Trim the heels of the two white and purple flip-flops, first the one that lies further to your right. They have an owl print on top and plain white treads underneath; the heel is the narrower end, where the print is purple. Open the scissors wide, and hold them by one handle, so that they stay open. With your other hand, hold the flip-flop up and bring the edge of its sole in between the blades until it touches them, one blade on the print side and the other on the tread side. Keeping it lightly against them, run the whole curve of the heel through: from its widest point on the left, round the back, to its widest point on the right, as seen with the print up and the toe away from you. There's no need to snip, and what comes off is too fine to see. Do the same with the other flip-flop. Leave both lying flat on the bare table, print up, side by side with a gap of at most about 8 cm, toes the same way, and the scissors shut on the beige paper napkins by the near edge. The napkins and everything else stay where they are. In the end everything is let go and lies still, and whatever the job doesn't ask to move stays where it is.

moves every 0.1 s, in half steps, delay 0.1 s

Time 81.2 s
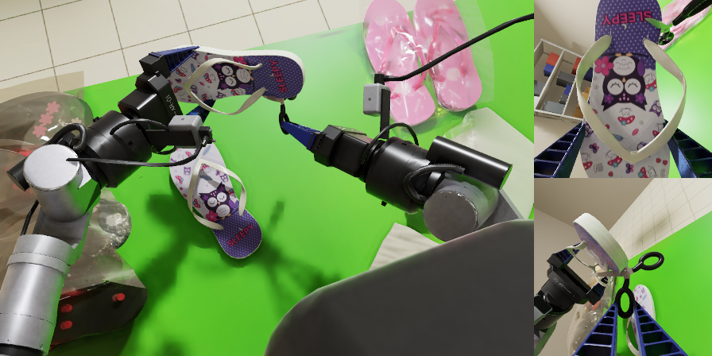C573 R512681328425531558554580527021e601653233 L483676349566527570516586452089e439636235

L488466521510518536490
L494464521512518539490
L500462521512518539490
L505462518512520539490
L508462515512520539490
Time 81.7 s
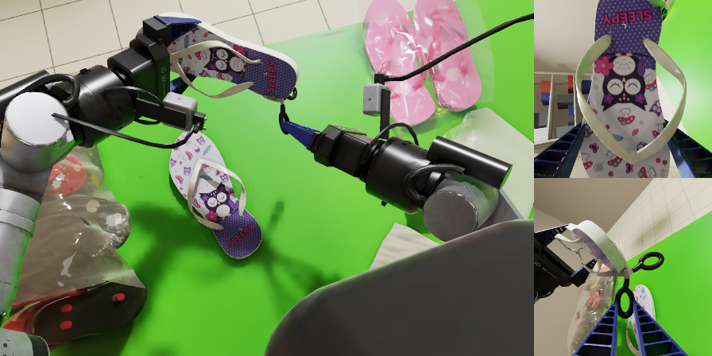C573 R512681328425531558554580527021e601653233 L481666355565543563477590462089e434624243

L511464513512520539490
L518468511512520539490
L520470510512520539490
L523472507512520539490
L524474505510520538490
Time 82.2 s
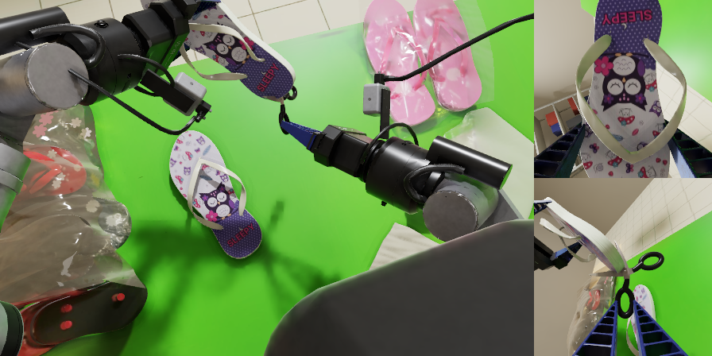C573 R512681328425531558554580527021e601653233 L485657358557558558441578479089e434612251

L528476504510520538490
L529478502512520539490
L532480499512520539490
L532482497510520538490
L538486497510520538490
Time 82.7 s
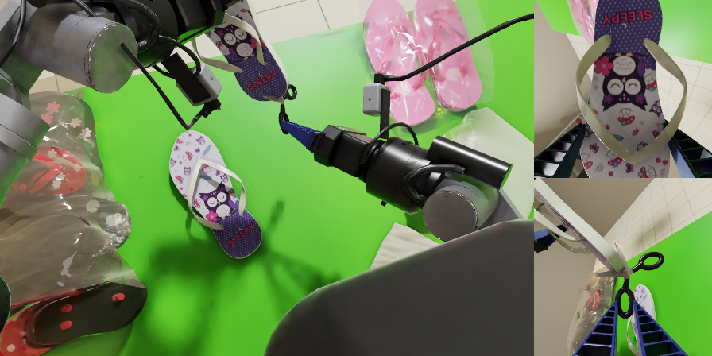C573 R512681328425531558554580527021e601653233 L492651359544571555415553499089e437601257

L543488494510520538490
L546490491512522539490
L547494489512520539490
L548500487510520538490
L550502485510522538490
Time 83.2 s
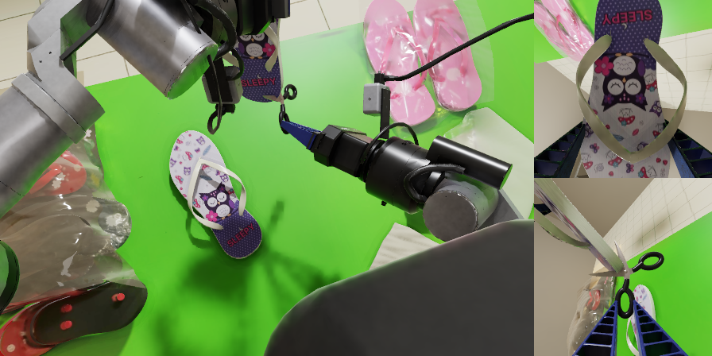C573 R512681328425531559554580527021e601653233 L503648358526578557404519519089e444593262

L547508480510520538490
L546512478510520536490
L542518479509518534490
L536522477508516531490
L527524479507514527490
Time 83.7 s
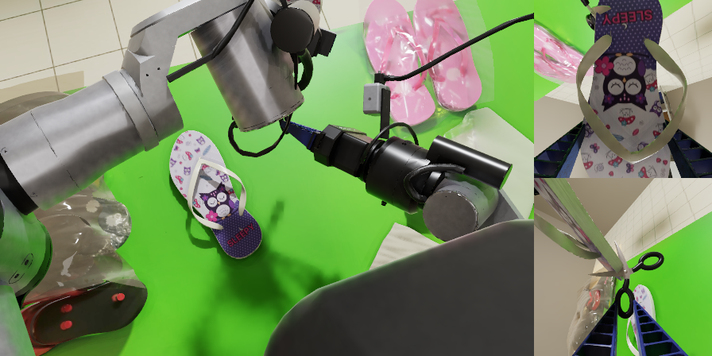C573 R512681328425530559554580527021e601653233 L513651353510578562408484535089e453589266

L520526481506512523490
L509514490502510515490
L500498500500506508490
L488486511e496504499
L483478516e492504498
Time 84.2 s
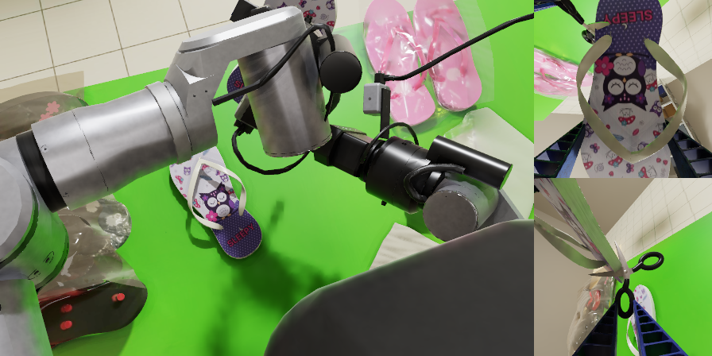C573 R512681328425530559554580527021e601653233 L514652352505577564413471541089e457589267

L487486511
L492494506
hold
hold
hold
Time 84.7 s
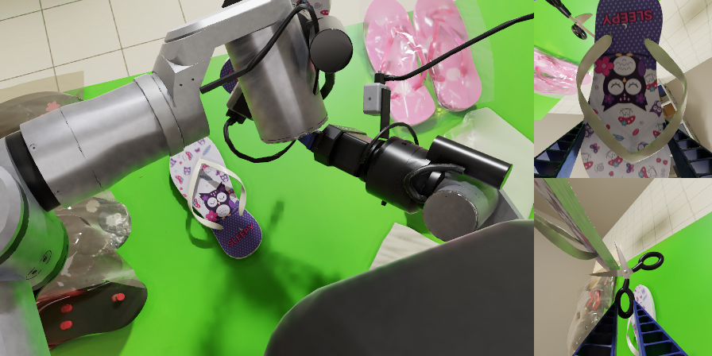C573 R512681328425530559554580527021e603653234 L512650354504577564413472540089e456588267

hold
R516508501495500496490 L494494505501506502490
R532514499492500491490 L491488508500510506490
R569512514489500482490 L486488506498530522490
R595510525484500477490e555478541 L488486505496552534490
R594494544484500475490 L481498494498566543490
R577484543484500477490 L485508481499578548490
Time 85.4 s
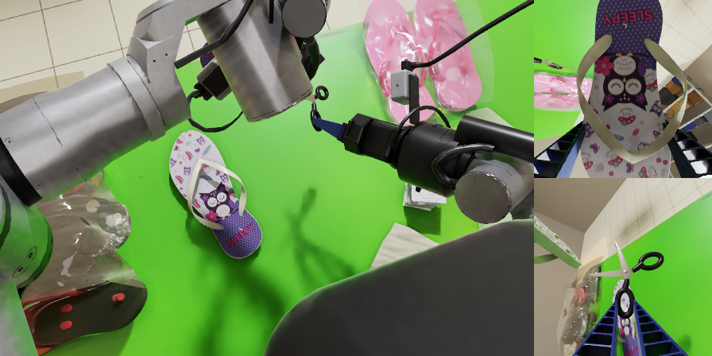C573 R530684332431550553566574516021e609650239 L510648354509580559445454570089e453585266

R547482532492500485490 L488524461498584549490
R522490517496500491490 L491530452500586550490
R508500502 L491544437503588549490
R503500503 L491548429504590545490
L489560416502590544490
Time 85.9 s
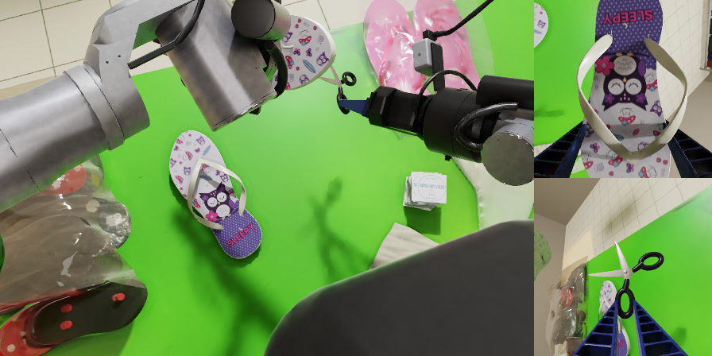C573 R536681337435557550571569513021e614647248 L507657340516585550537448577089e446583262

L491564410504592543490
L493570400505594539490e462518481
L492574398508594538490e464522479
L493578394509594534490
L492578391509594534490
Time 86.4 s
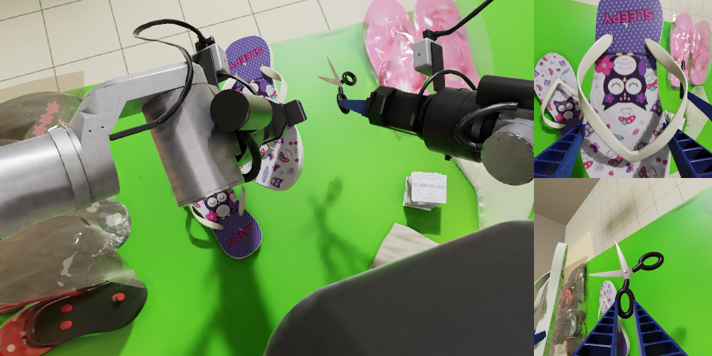C573 R536681337435557551571569513021e614647248 L504675315523589540596472507089e437586258

L490580391510594532490
L494578390511594528490
L492580391510582522490
L492580390509572519490e475556478
L490582389505546512490e470582466
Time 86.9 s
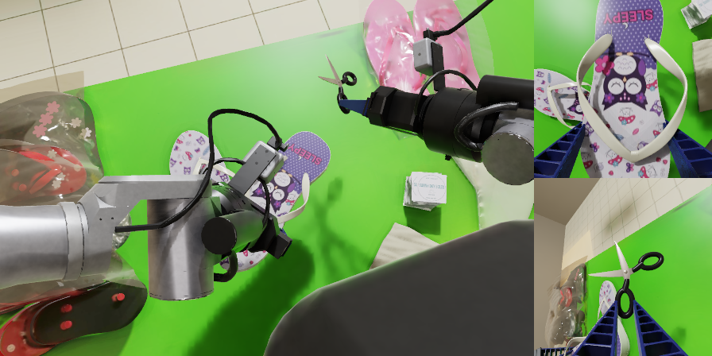C573 R536681337435557550571569513021e614647248 L502695289528591530573500431089e432593253

L497580389501522504490
L494584390498508501490
L498586391e478604433
L497582410e483600429
L499576431
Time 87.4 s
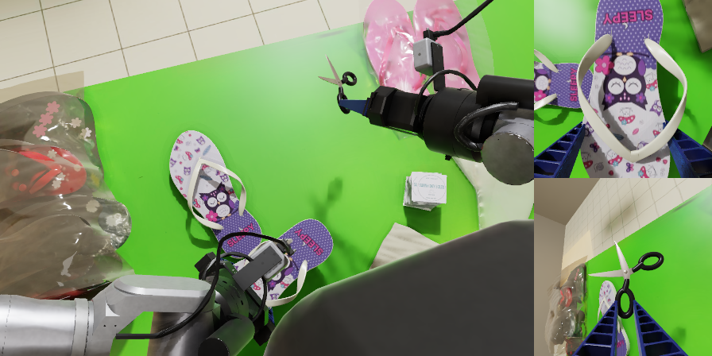C573 R536681337435557550571569513021e614647248 L500716263529592527566502424089e426615242

L497562466
L502550480e504546464
L502532494e501536467
L503520497
L504508501501500498515
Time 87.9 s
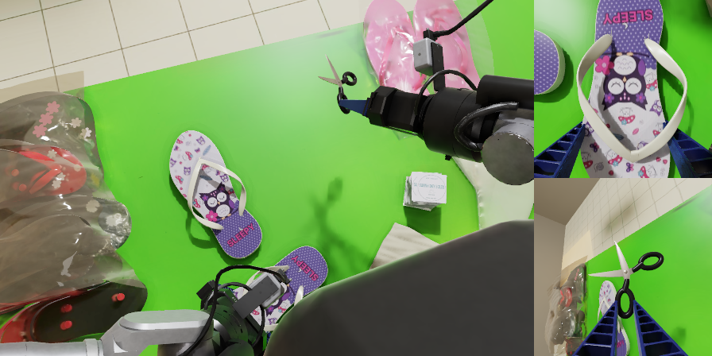C573 R536681337435557550571569513021e614647248 L500727259529592527566501425089e426626233

L502504499500500500515
L501502498500500500512
hold
hold
hold
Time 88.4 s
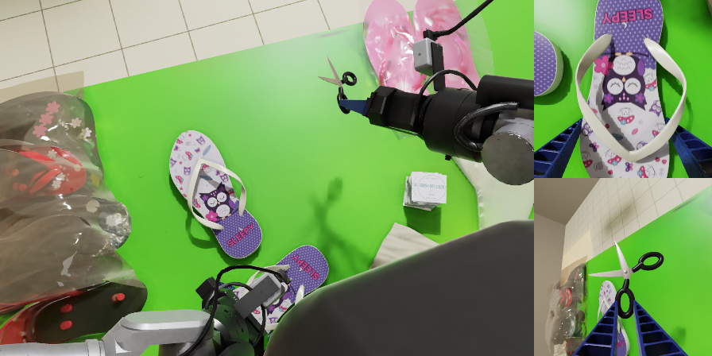C573 R536681337435557550571569513021e614647248 L500728259529592527566501425101e426625232

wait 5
L495486496
L492474493
L483450495
L476430497e464458481
L472430533494484500500e473456499
L472440563488468499500
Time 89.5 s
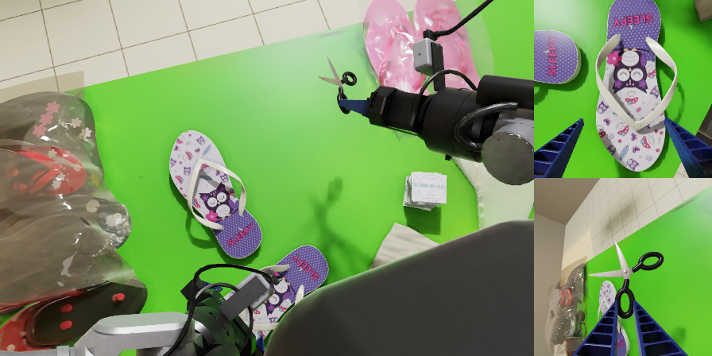C573 R536681337435557550571569513021e614647248 L494716259527593525570499429101e421618232

L466452603489454501500
L461468620484444504500
L463474629487444502500
L460478632489444503500
L459484628488444505500
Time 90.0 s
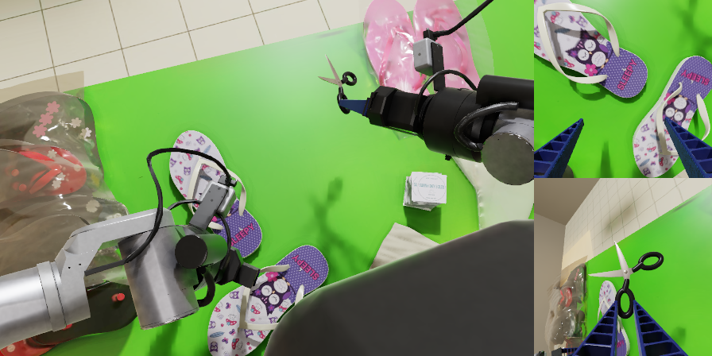C573 R536681337435557550571569513021e614647248 L484708287514597521595492471101e426611243

L458484630490444505500
L459490621493440504500
L460494617492436506500
L468502595492434506500
L473504580496432507500
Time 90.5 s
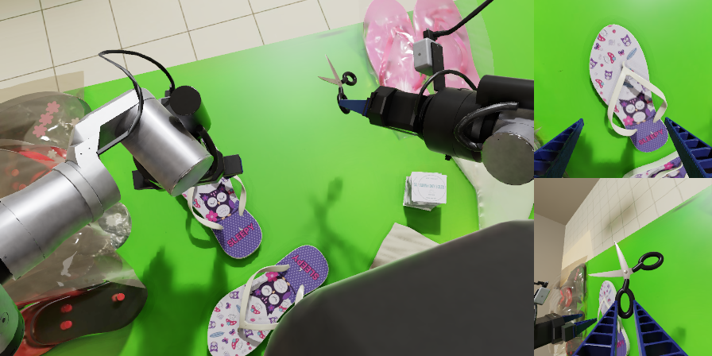C573 R536681337435557550571569513021e614647248 L475706317499599517596497528101e441612256

L483508545496450507500
L493504525499466504500
L497502510499484502500
hold
hold
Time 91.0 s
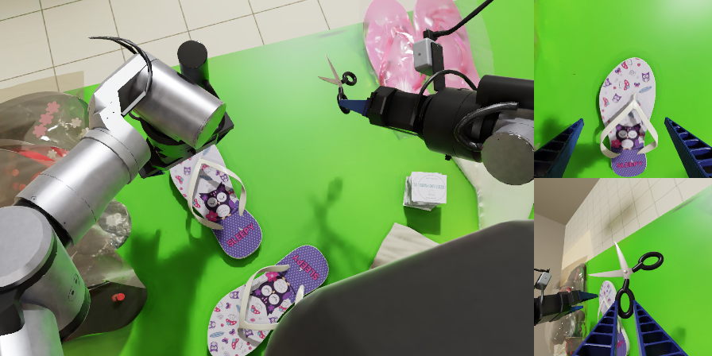C573 R536681337435557550571569513021e614647248 L472708324491599514585500553101e452614261

L504498499
L504498499
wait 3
L506510495
L509520490
L514542479
L518556474
L518560472
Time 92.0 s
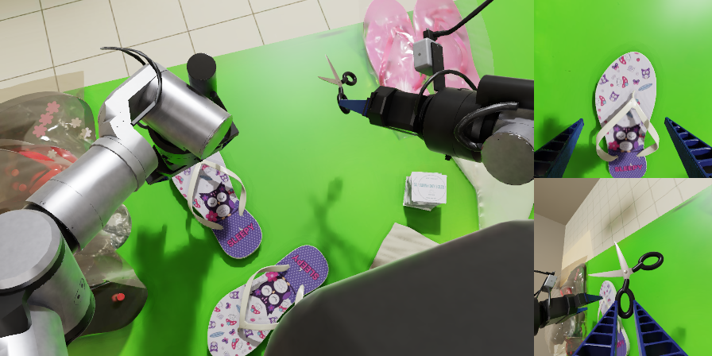C573 R536681337435557550571569513021e614647248 L475715320491599514585500552101e454617260

L515556477
L506548487
L499540496
L493530502
L493526504
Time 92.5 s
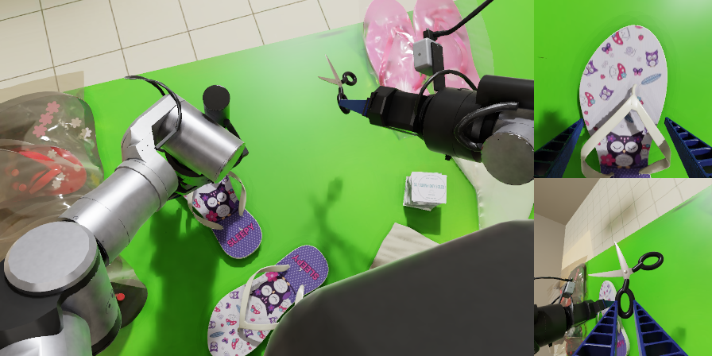C573 R536681337435557550571569513021e614647248 L477726318491599514585500552101e459623259

L494518505
L495512503
L498506501501500498460
L501504498501500498460
L501502498501500498460
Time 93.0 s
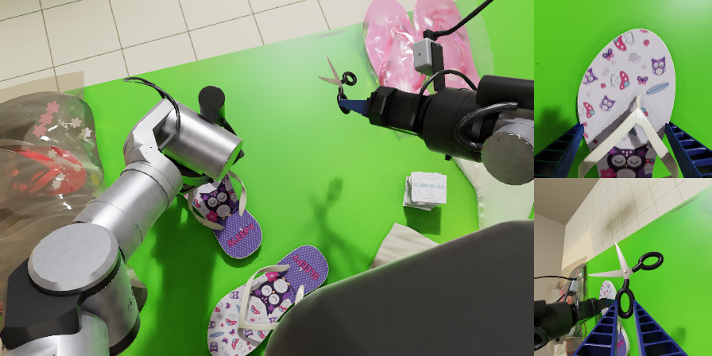C573 R536681337435557550571569513021e614647248 L476728319491599514586500552092e463624259

L501502498498500499460
L501502498498500499460
L499502498500498500460
L499500498
hold
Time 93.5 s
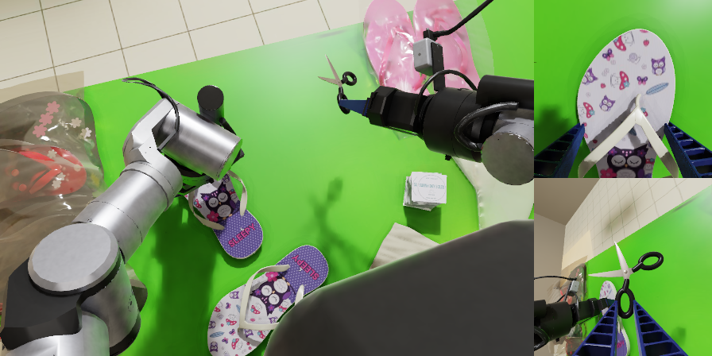C573 R536681337435557550571569513021e614647248 L476728319492599514585500552092e462624259

hold
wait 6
L500490500
L500480500
L502460507507488496490
L503446511514474494490
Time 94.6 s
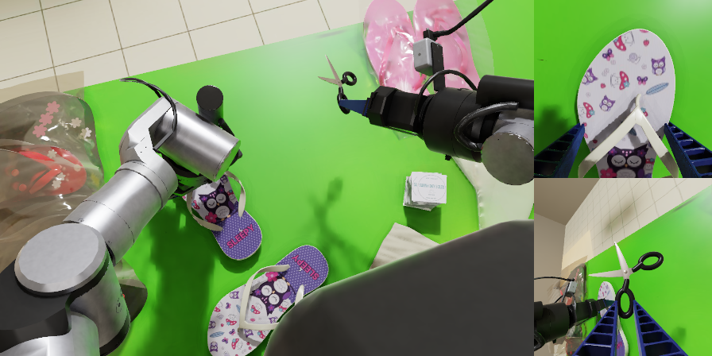C573 R536681337435557550571569513021e614647248 L475724319492599515582498557092e456622258

L504432522522456488490
L509420534530438482490
L504404545534430475490
L506394550536428469490
R492500485494492505490 L505390554537426465490
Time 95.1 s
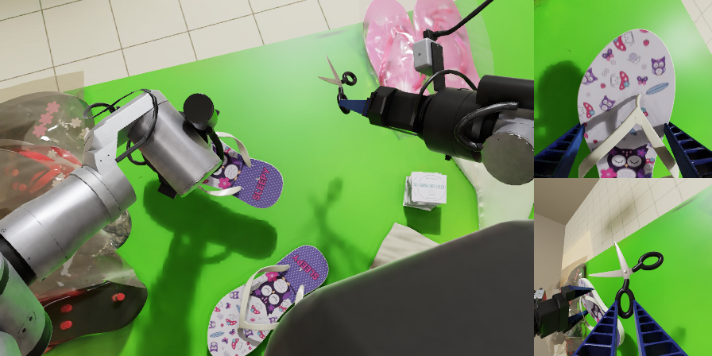C573 R536681337435557550571569513021e614647249 L473702328492593537532467589092e440617253

R485500473488484507490 L512392553539428459490
R468502451478472510490 L517414540538430455490
R449500433472462517490 L521434527535432452490
R444492457475470514490 L523466509526452462490
R442484483483480508490 L522484502518468472490
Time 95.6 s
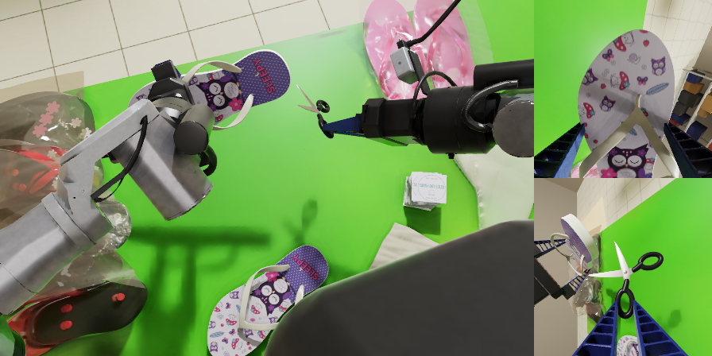C573 R526681324420556521559579515021e614644256 L475682338494578562459442570092e433620246

R446478507493490504490 L517496499509486484490
R455480520 L510496501
R471484514 L503494503
R484492506 L501496502
R494500500 L501496502
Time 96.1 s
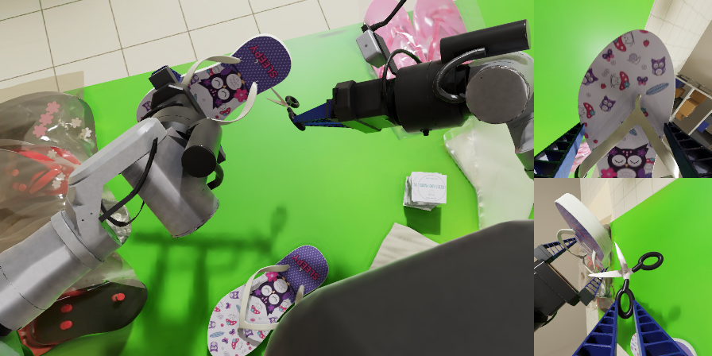C573 R516677327418556516558580515021e609644265 L477682337495577564451442565092e433624243

R496500499 L501496502
L503496503
L503496503
L503496503
L503496503
L503496503
L501496502
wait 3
L507502496
L513506491
L521512483
L525516480499500502490
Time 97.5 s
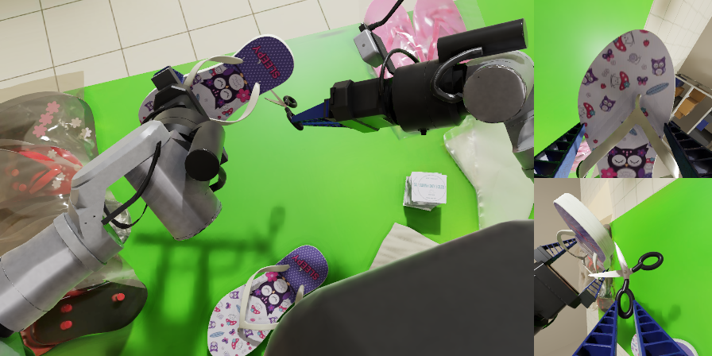C573 R516677327418555516557581515021e609644266 L479683336495576565451442565092e434624243

L521514483
L517512486
L500506494501504504490
L488502499500510508490
L471494508501516517490
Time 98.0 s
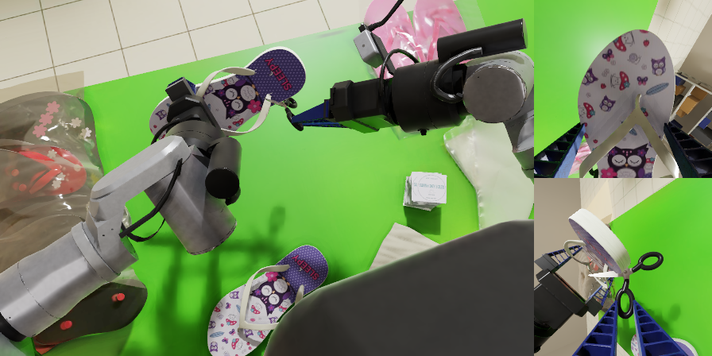C573 R516677327418556515557580515021e609644266 L481684334495576565456440566092e434625243

L464488517502522523490
L464482523500526527490
L467476528502528530490
L477472531501530532490
L480472532501530534490
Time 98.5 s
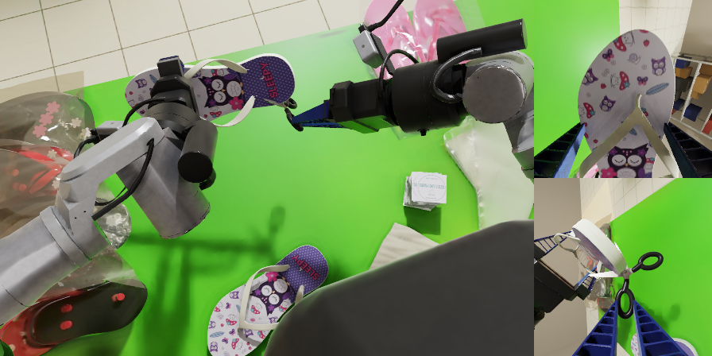C573 R516677327418556515557581515021e609644266 L474678341493572569491431572092e431617246

L488472534503532534490
L491472533503532534490
L496474528500532535490
L500476527500532535490
L509478526501532534490
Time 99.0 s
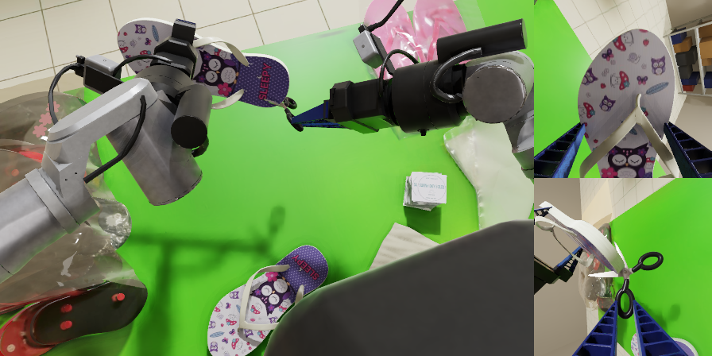C573 R516677327418556515558580515021e609644266 L473668351493568573535433565092e432607252

L516478525501532534490
L522478523501534534490
L527480520503534532490
L532482518503532532490
L535484516501534534490
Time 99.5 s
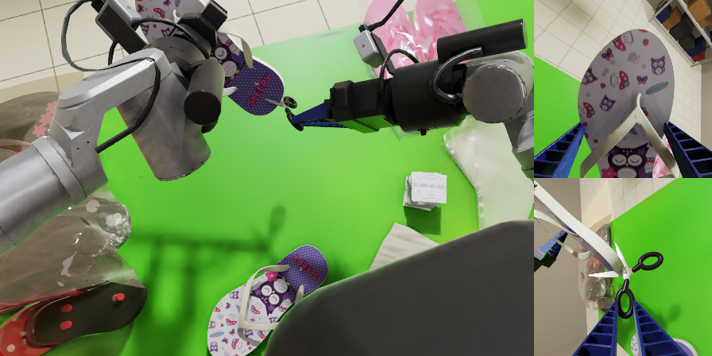C573 R516677327418556515558580515021e609644266 L479661357495563577572448547092e437599257

L540488512501534534490
L543490508501532534490
L550494506501534534490
L553496503501534532490
L555502497501534532490
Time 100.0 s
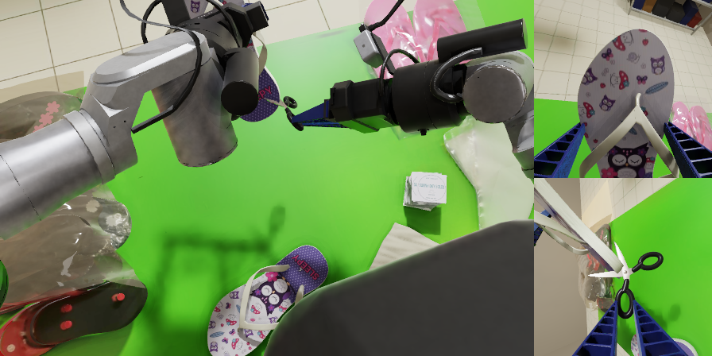C573 R516677327418556516558580515021e609644266 L490658360500561579595476519092e444594262

L556502495502532530490
L552504492502530528490
L549506489502528528490
L542510485500524523490
L533510487501520517490
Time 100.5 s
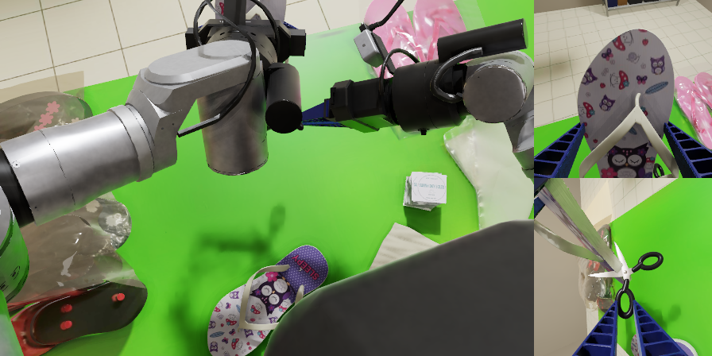C573 R516677327418555516557581515021e609644266 L502659358505561579600502492092e450591265

L512504495501512511490
L497498503498506506490
L482490513
L472484519
L480488513
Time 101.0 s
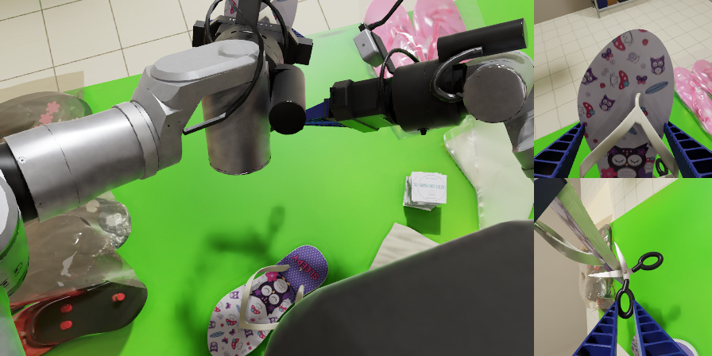C573 R516676327418555516557581515021e609644266 L501658359507561579599507486092e451589265

L490494505
L496498501
L496498501
hold
hold
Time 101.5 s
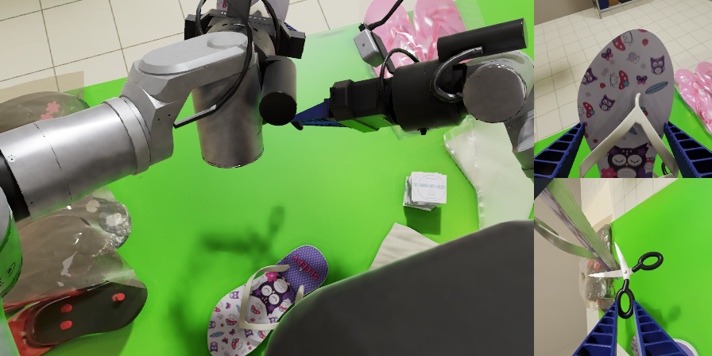C573 R516676327418555516557581515021e610644264 L500657360507561579599507486092e449589265

R515508492 L487500502499498498490
R528516483501500498490 L474502505497496497490
R548532472512504487490 L455526491488484490490
R559542463524508476490 L443550473480474484490
R561560455532510461490 L443574446473464480490
R556572452539512453490 L450586427469458477490
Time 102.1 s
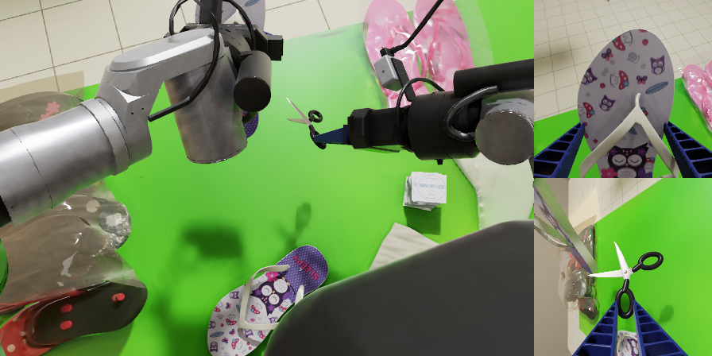C573 R529687321432567530573564523021e614645251 L489666354501571571600495505092e445591263

R549584447537510452490 L465590411468454474490
R545596444530508453490 L466584407470448475490
R537604452526508453490 L475578399470442473490
R529610458522508452490 L479574394468434472490
R518604468516506461490 L484566391470426473490
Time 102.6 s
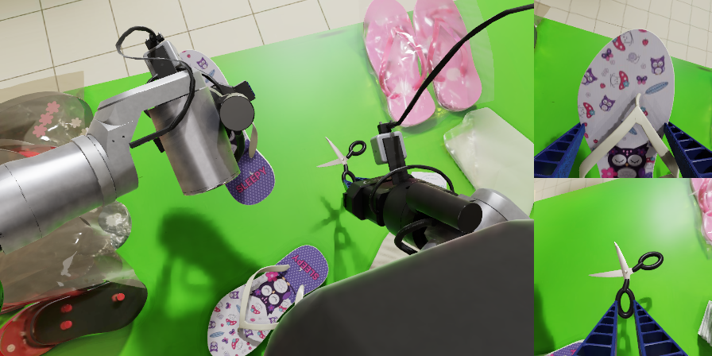C573 R543713311472576558595514528021e609649228 L481688329491589545579479558092e440600259

R507592475508504471490 L485558392472418475490
R504564487504502485490 L492552391473414478490
R498544491499500496490 L496548397476410481490
R502522499e512502522 L499550402479408488490
R499508502e519500526 L501552404477406491490
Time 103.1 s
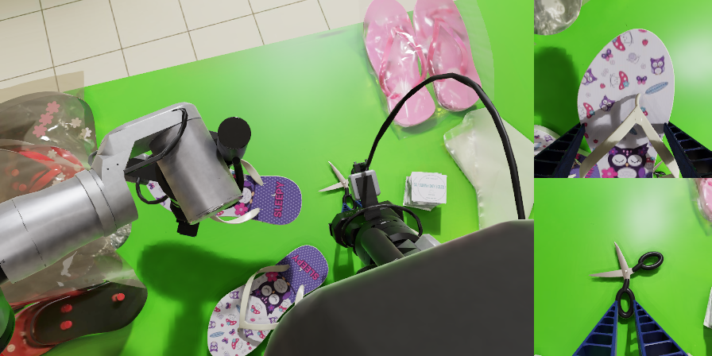C573 R544728308483577562597501526021e599652221 L478701302485598512503488599092e438611254

R501502502502498499517 L506568414481416494490
R500502500501500498517 L503584426484426499490
R500502500501500498513 L502586449487452501490
Re513498518 L498584470494474500490
Re519498522 L498564487498488501490
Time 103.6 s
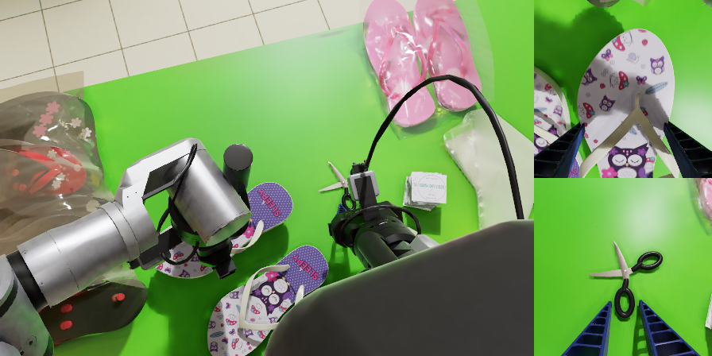C573 R544728308483576562597500526037e601652225 L479723286486599491449500586092e442623251

L498546491
L500526500
L499516496
L499508498500500500514
Re506498508 L501504498500500500512
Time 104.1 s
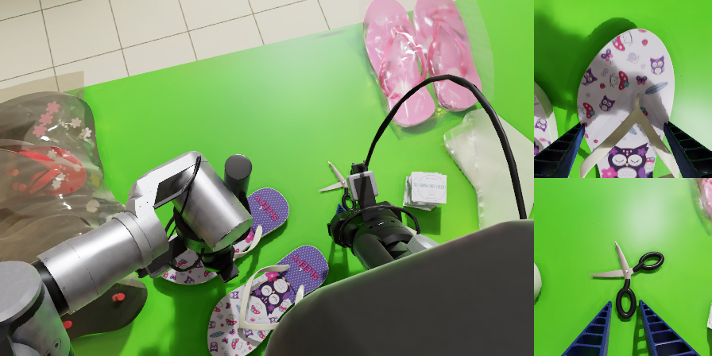C573 R544728308483576562596500527037e603652227 L479727285486599491448501585093e445627250

Re506498508 L499502498500500500510
hold
hold
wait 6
R500492500 L500488500
R500484500499498498500 L498472499
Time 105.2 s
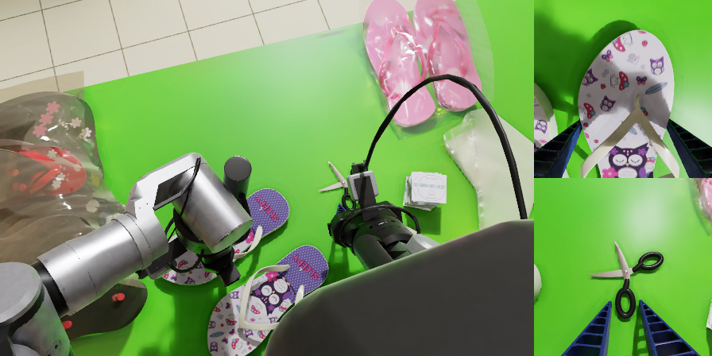C573 R544728308484576562596499526037e604652231 L479727285486599491448501585101e443626249

R499474504487484486540 L494442498
R500466508480470475540 L488420497
R499462527474452468540 L471410492
R500472529464440458532 L454406485
R504478545463436462519 L453424484
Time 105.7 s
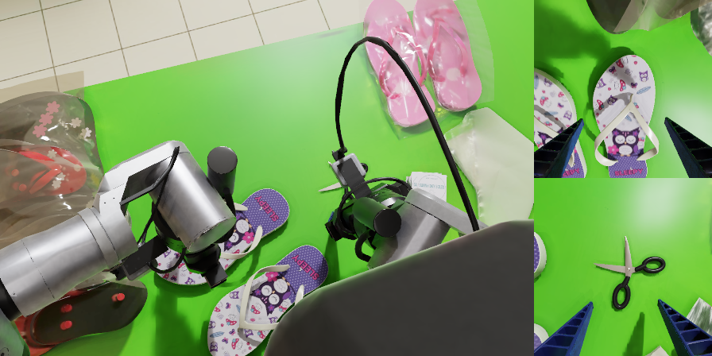C573 R545722309489593536579486560096e604650250 L471708282486599490448501585101e434618248

R504488543459432467507 L462442489
R508496536464440475500 L481468493
R505500526466448482500 L494486500
R505504512477468487500 L502496499
R500502508491488495500
